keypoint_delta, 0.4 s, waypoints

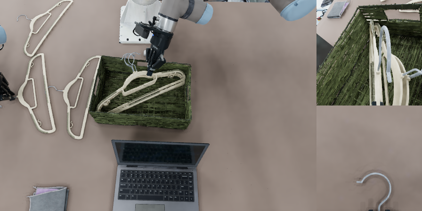R -586 802 401, 0 100 0, -34 0 94, 20. L 1 692 467, -29 77 -57, -41 44 80, 5. Camera 824, 5 91 42, 100 -5 0

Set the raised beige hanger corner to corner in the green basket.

R500500500498500504502500496 L500501501502498497498502504
